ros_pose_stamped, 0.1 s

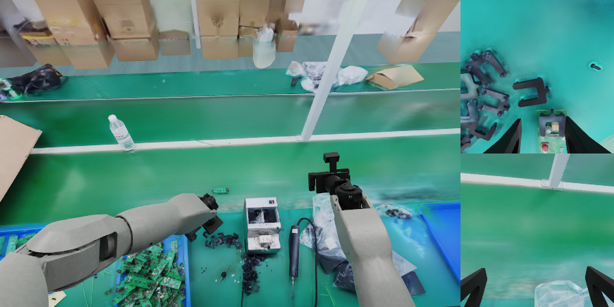R 598 -291 261, 78 -6 -63, 2 -99 13, 89. L 491 138 19, -1 0 -100, 73 69 -1, 38. Base. Camera 163 63 979, 60 -2 -80, -2 -100 0
right_pose: {position: {x: 0.5975, y: -0.2909, z: 0.2605}, orientation: {x: 0.901, y: 0.038, z: 0.429, w: 0.052}}
right_gripper: {position: 0.0893}
left_pose: {position: {x: 0.4912, y: 0.1376, z: 0.0189}, orientation: {x: -0.396, y: -0.918, z: 0.003, w: 0.004}}
left_gripper: {position: 0.0384}
base: {forward: 0.0000, left: 0.0000, turn_left: 0.000}

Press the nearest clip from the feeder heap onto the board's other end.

left_pose: {position: {x: 0.4970, y: 0.1410, z: 0.0336}, orientation: {x: -0.373, y: -0.928, z: -0.013, w: 0.000}}
left_gripper: {position: 0.0402}
base: {forward: -0.0003, left: 0.0000, turn_left: 0.000}
